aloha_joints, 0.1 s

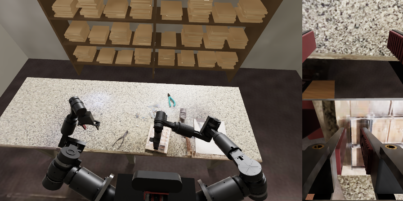R joints -31 90 46 -85 49 109 2, 295 -9 50, 0 0 -100, 98 -18 0, 19. L joints 51 71 -96 -112 -48 143 -50, 366 480 151, -3 2 -100, 4 -100 -2, 86. Camera -91 16 1249, 56 3 -83, 6 -100 0
[0.894, 1.235, -1.676, -1.956, -0.842, 2.499, -0.872, 1.00, -0.540, 1.570, 0.810, -1.487, 0.856, 1.901, 0.043, 0.22]

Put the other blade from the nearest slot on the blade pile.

[0.894, 1.235, -1.676, -1.956, -0.842, 2.499, -0.872, 1.00, -0.542, 1.570, 0.808, -1.484, 0.856, 1.896, 0.033, 0.23]
